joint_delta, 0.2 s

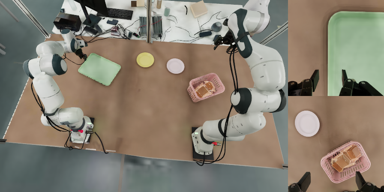R joints -5 3 5 -85 3 83 3, 546 -510 460, -10 6 -99, -6 -100 -5, 88. L joints 12 34 -1 -101 1 135 32, 647 660 68, -1 -1 -100, -36 -93 2, 48. Camera -146 -16 1266, 35 2 -94, 8 -100 1

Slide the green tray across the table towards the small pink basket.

L502516502512508513513500
